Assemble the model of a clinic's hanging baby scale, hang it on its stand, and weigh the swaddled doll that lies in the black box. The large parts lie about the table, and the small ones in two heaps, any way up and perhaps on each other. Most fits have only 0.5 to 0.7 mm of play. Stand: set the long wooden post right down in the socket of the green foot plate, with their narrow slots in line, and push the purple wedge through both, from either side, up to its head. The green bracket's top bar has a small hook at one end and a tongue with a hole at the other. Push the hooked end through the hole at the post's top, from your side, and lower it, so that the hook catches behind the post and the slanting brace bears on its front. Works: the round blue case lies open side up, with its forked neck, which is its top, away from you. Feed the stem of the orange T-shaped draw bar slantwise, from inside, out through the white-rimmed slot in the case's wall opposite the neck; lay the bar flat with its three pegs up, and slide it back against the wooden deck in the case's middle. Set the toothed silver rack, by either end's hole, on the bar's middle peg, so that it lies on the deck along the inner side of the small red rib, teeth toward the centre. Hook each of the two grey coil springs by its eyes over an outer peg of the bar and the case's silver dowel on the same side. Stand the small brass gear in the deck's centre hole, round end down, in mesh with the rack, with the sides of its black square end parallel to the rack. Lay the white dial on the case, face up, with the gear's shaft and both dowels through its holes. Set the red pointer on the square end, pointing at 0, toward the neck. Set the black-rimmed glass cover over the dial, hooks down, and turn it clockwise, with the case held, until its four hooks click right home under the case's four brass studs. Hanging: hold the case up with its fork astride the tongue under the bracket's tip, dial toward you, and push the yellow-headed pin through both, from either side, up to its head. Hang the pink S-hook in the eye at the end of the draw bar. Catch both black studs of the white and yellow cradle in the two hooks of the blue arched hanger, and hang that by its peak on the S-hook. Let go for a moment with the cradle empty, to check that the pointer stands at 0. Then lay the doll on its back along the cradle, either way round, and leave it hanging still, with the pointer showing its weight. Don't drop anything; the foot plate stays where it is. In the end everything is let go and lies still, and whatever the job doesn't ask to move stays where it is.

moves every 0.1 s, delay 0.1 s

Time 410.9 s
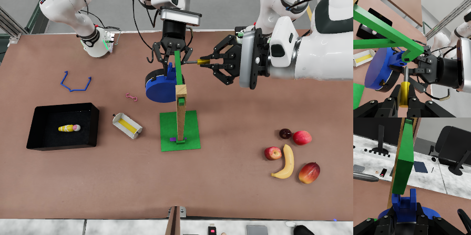C570 R491621331491550414404472494031e388569437 L516605334423551537496437578015e602572422

R505509501505501500490
R505509501505501500490
R505509501505501500490
R505507500505501500490
R504505499503501500490
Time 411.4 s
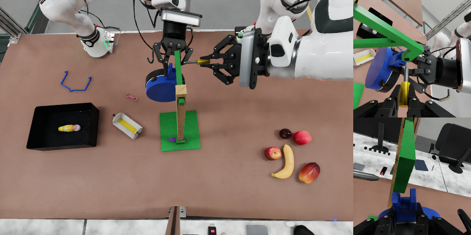C570 R491622331490552415404472494031e389570436 L516605334423551537496437577015e602572422

R503502499
hold
hold
hold
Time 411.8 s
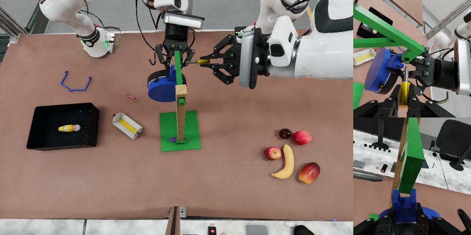C570 R493623330490554416404473494031e390571435 L516605334423552537495437577015e603572422

R498499501
R498499501
R498499501
R498499501
R498499501
R498499501
R498499501
R498499501
R498499501
R498499501
R498499501
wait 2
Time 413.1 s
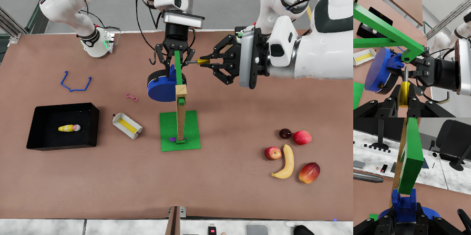C570 R493623330490554416404473494031e390571435 L516605334423552537495437577015e603572422

R499501501
R499502501
R499502501
hold
hold
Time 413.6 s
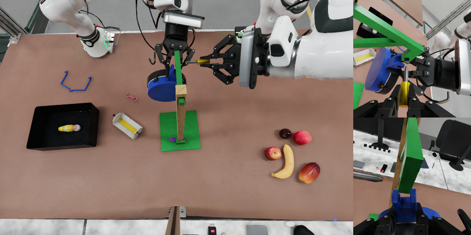C570 R492623331490554416404472494031e390571435 L516605334423552537495437577015e603572422

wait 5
R501499499
hold
R501497499
R501495499
R501494499
R501493499
R501495498
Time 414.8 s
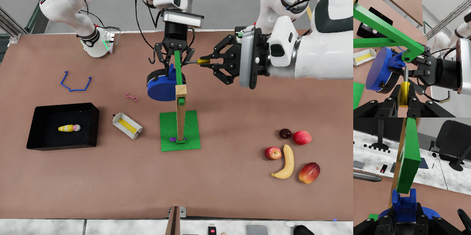C570 R492622331490553416404473494031e390570435 L516605334423552537495437577015e603572422

R501496498
R502498498
R503499498
R504499498
R506499498
R506499498
R506498498
R507498498501500498490
R507497498501500496490
R508497498501500493490
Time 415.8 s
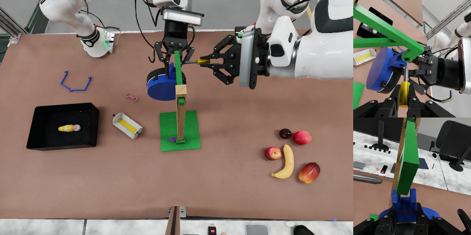C570 R492621331490553416404473494031e389570436 L516605334423552537495437577015e603572422

R509496498501500490490
R509494497501500487490
R508494496501501485490
R506494495501501485490
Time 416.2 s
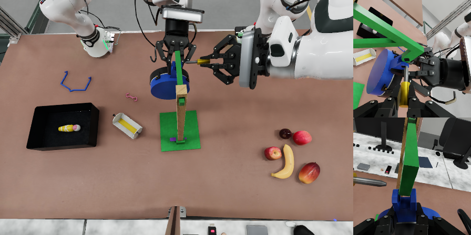C570 R495620332495555417402480493031e389570436 L516605334423552537495437577015e603572422

R505494496500501486490
R503494498500501487490
R502494499500501488490
R501495500501501489490
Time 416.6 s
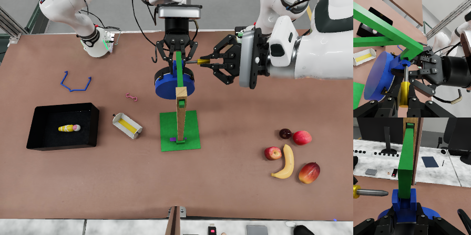C570 R497618331500556417401490493031e387569436 L516605334423552537495437577015e603572422

R501496499501501490490
R500498499500501493490
R500500498500501494490
R499502498500501495490
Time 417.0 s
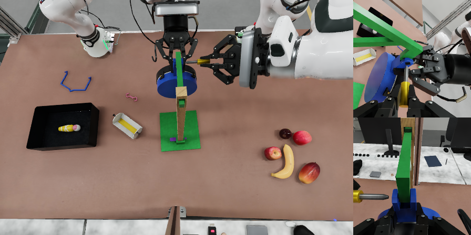C570 R497616331504556417400496493031e386569437 L516605334423552537495437577015e603572422

R500502498500501496490
R499502498500501496490
R499501498
hold
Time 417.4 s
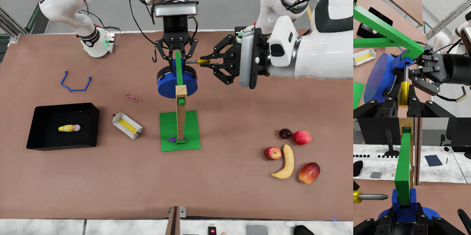C570 R497616331504556417400499494031e386568437 L516605334423552537495437577015e603572422

hold
hold
hold
hold
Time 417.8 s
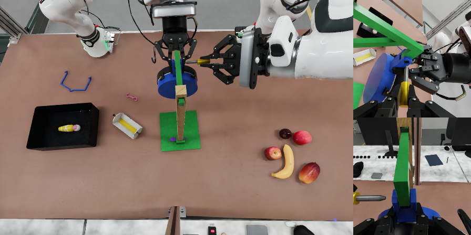C570 R497616331505556417400500494031e385568438 L516605334423552537495437577015e603572422

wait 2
L499500500501500500490
L498500499
L497500499
L495500498
L494500498
L493501498
L492501497
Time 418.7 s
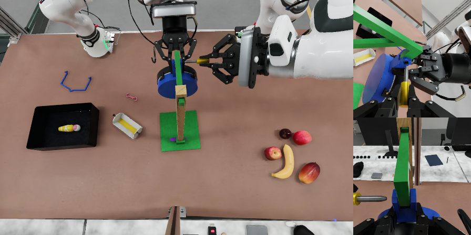C570 R497616331505556417400500494031e385568438 L516605335423552538496437577015e602572422

L492502496
L491502495
L490502494
L490502494
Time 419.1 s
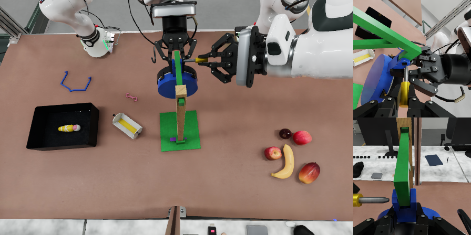C570 R497616331505556417400500494031e385568438 L515605335423552538496437577015e602572422

L490502494
L492502494
L493502494
L494501493
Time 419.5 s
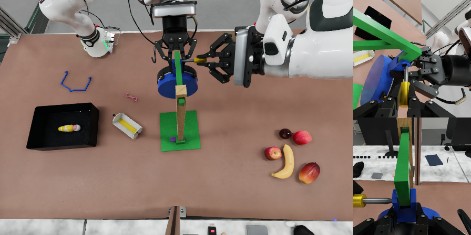C570 R497616331505556417400500494031e385568438 L514605335424552538496437577015e602573422

L494501493
L494501494
L495501495
L497500497
hold
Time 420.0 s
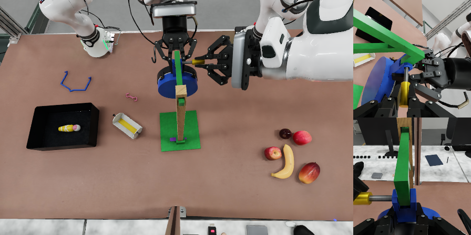C570 R497617331505556417400500494031e385568438 L512606334423552538495436577015e601574421

hold
L502500499
L502500499
hold
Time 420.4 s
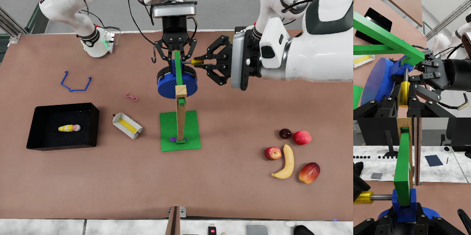C570 R497616331505556417400500494031e385568438 L512605334423551538495436577015e600574421

hold
hold
hold
hold
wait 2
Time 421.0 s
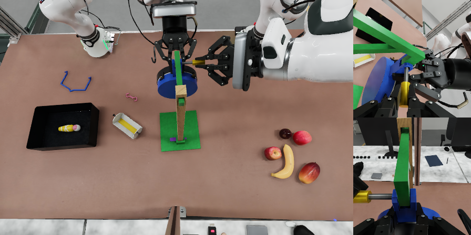C570 R497616331505556417400500494031e385568438 L513605334423551538495436577015e600574421

L498501501
L498501501
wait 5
L498500501
L497500500
L495500499
L493500499
L491500498
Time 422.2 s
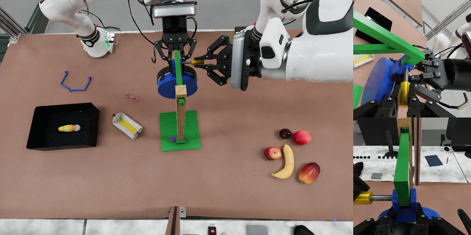C570 R497616331505556417400500494031e385568438 L512605334423551538495436577015e600574421

L489500498
L489500498
L490500498
L490500498
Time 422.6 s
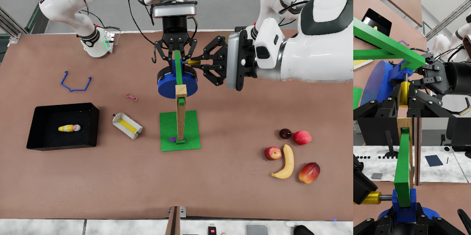C570 R497616331505556417400500494031e386568437 L509605334423551538496437577015e599575420

L490500498
L490500498
L490500498
L491500499
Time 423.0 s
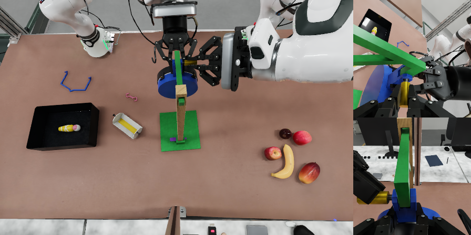C570 R497616331505556417400500494031e386568437 L506605333423551538496437577015e597575419

L493500499
L495501499
L497500499
L497500499
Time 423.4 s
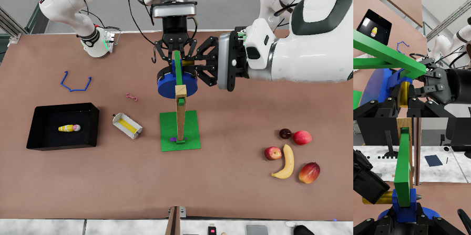C570 R497616331505556417400500494031e386568437 L505605333423552538496437577015e597576419

L497500499
L497500499
L498500499
L498500499
L498500499
hold
R502500501500499500518 L498500499500500500514
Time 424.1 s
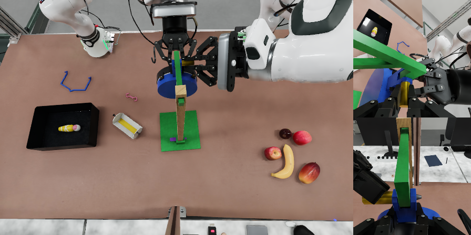C570 R496616331504556417400500495031e386568437 L504605333423551538495436577015e597576419

R502500501500499500518 L498500499500500500514
R502500501500499500518 L498500499500500500514
R500502500500499500512 L500500500
R495509499 L503498501
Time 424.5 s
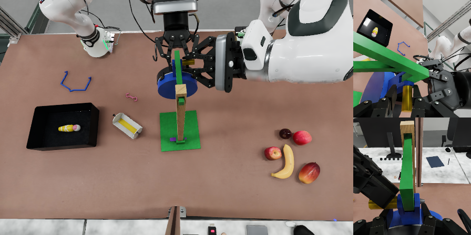C570 R498614331506555417400502494049e386568438 L503606333423552537495436577029e596576419

R493513498 L505496501
R493513498 L506496501
R493511498 L505496503
R495507498 L503497504
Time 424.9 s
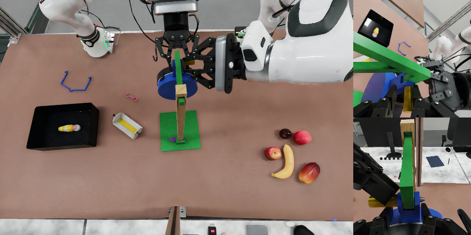C570 R498615331506555417400501494049e386568438 L503606332423552537494437577029e596577418

R497503499 L503498504
L502498504
R499497501 L502498504
R499496502 L502498503
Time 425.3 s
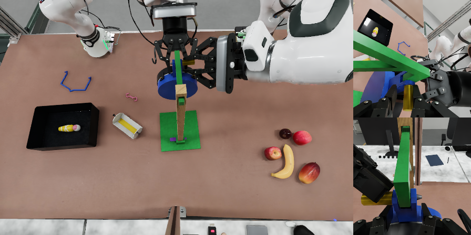C570 R497617331506556417400500494049e385568437 L504606332423552538495436577029e596577418

R499494505 L505496501
R498492508500501501500 L508495499
R497486517 L516490495
R496482526 L522487491
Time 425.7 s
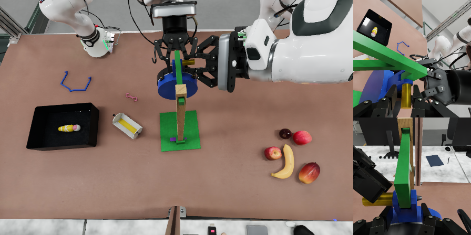C570 R497616331506555417400500493049e385568438 L505605333423551538495436577029e597576418

R495477537 L529486488496498498500
R493474546 L533488487493497496500
R486473548506500504500 L535499493485493491500
R478473548510498507500 L538511500478490487500
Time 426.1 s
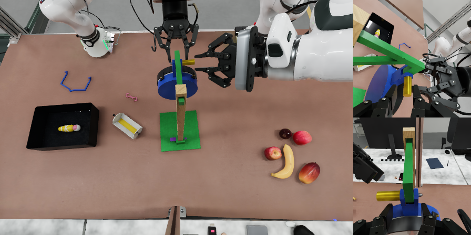C570 R497609338506554416400500493049e383567442 L513600329423553535493438578029e600575419

R463470541516493512500 L538524509471487484500
R468478529513494510500 L528522519477491489500
R460476525516491512500 L530531531476492490500
R446474523521487515500 L534547536473489487500
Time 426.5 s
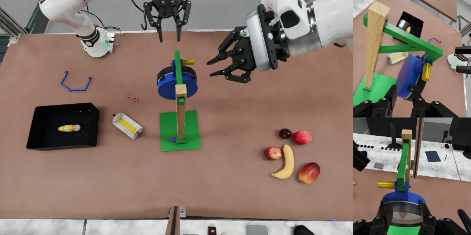C570 R490599349505563423401492486049e376564449 L522603326430571508473464589029e612567433

R432470524527482519500 L537558538467486484500
R420469525529479519500 L528562550464487484500
R417473527529477517500 L522564555462488484500
R423499529529476514500 L511568551462488483500
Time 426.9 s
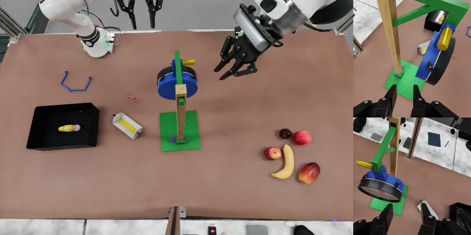C570 R469591354503581441408478466049e368563455 L531619331447580473453499588029e633563448

R451509523521483509500 L506553537472492487500
R456526522520483508500 L498548528476492487500
R475526519514489505500 L498537516481495490500
R471546521516487505500 L490532512481493490500
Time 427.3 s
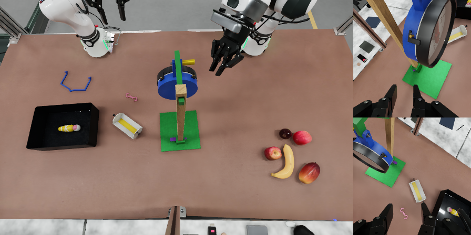C570 R450592358501591459419477446049e361562459 L532635343464575444445531577029e634563464

R480536518512491502500 L483534512483494491500
R472552521514489503500e477502510 L475537513483494490500
R480537518510492501500e480502508 L473537512484495491500
R480554519511490500500 L464539513483495490500
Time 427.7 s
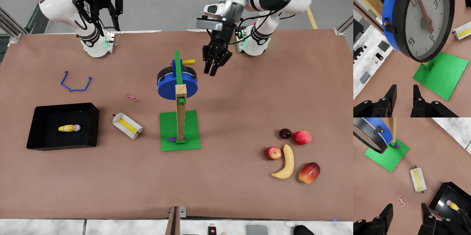C570 R442603359499595470426479437049e358562461 L528645349477566428442550565029e621563472

R490540518509493498500 L469526506487497493500
R487557520510491499500 L458527507484495492500e468500469
R486571520511491499500 L455524507485496492500e478497448
R485586520511490499500 L449525509486496493500
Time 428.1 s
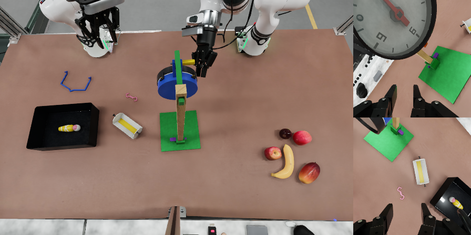C570 R435618361498597477431482430049e354563462 L521655353490554417444566550029e608565472

R485596519511490498500 L452521507492499496500
R487599519511491498500 L460517501497500499500
R490599519510491498500 L473514493502501502500
R493597518510492498500 L482513489505501502500
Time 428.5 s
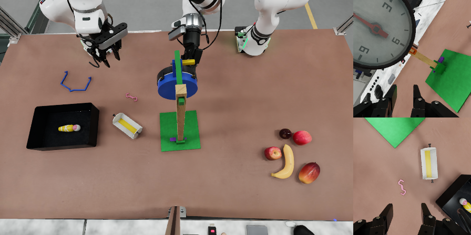C570 R429647363498599485438487423049e352563461 L511660358497542409447576536029e604564457

R498598515509493498500 L487510491505502502500
R500599512509494498500 L489505495502503501500
R503600509508495498500 L490500498500504500500
R503601507508496499500 L491498500499504499500
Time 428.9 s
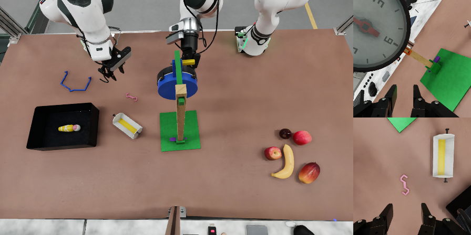C570 R425676366499600491443492418049e356563456 L509663355498546411444573539029e606565445

R504599506507497499500 L493499500499503499500
R504597505507497499500 L495500500
R505585503506498500500 L497502500
R504573502505498500500 L499503500
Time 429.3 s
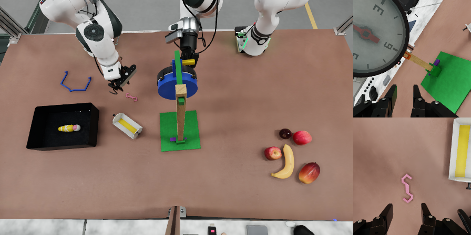C570 R423705367500600496447497415049e368564443 L507662355495544410446574539029e606565444

R506552500504499500500 L499502500
R507534500503499500500
R509516499
R510505498
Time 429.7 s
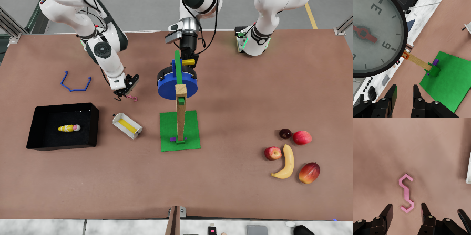C570 R422721368499600499449498414049e379568432 L507663355495545411446574540029e606565442

R511500499
R511499499
R510500500
R510500501
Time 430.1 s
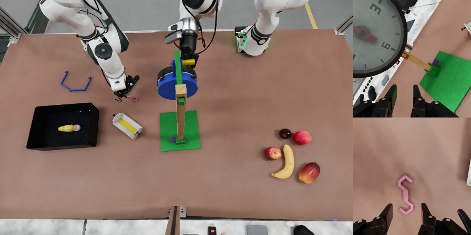C570 R422722368499600499449498414049e380568432 L507663355495545411446574540029e606565442

R508501501
R505502501
R501502500
R499502500
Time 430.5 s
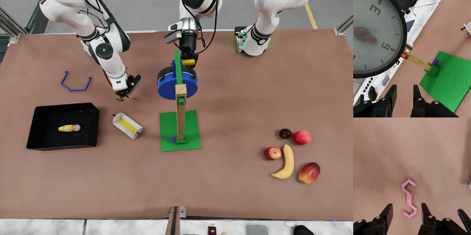C570 R425722368500600500448500414049e380568432 L507663355495545411446574540029e606565442

R498501499
hold
hold
hold
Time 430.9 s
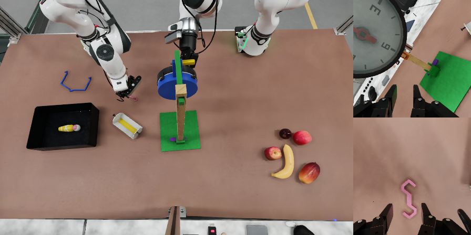C570 R425722368499600500448500414049e381569431 L507663355495545411446574540029e606565442

hold
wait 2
R500504500500500499474
R500508500500500499474
R500518500500500500475
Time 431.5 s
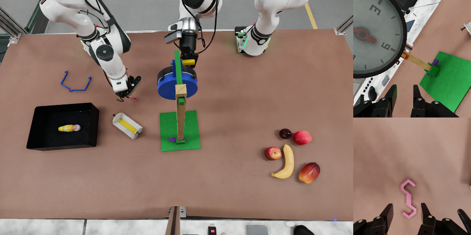C570 R425722368500600501448500414040e381569431 L507663355495545411446574540029e606565442

R500526499499500500492
R500529498
R502529498
R503523498
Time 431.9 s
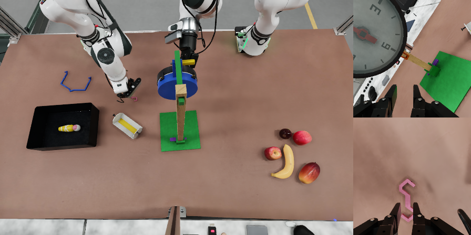C570 R424728368499600501448500414023e384571428 L507663355495545411446574540029e606565442

R505516498
R505509497
R504505497
R504503498
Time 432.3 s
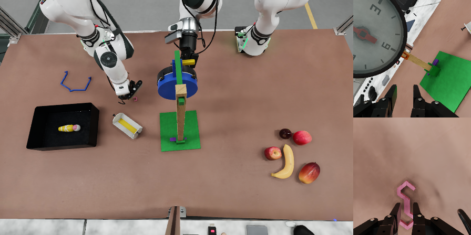C570 R424732368498600501448500414023e387573425 L507663355495545411446574540029e606565442

R503502498
R503502499
R503502499
R502502499
